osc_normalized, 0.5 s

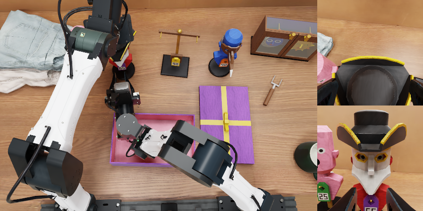R 391 141 154, 99 12 10, 12 -99 0, 29. L 489 153 270, 70 6 -71, 11 -99 3, 72. Camera 34 33 899, 33 -1 -94, -2 -100 0

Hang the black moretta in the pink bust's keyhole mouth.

[-0.101, -0.022, -0.046, -0.061, 0.118, 0.142, -0.62, -0.212, 0.127, 0.030, 0.030, -0.025, -0.011, -0.58]
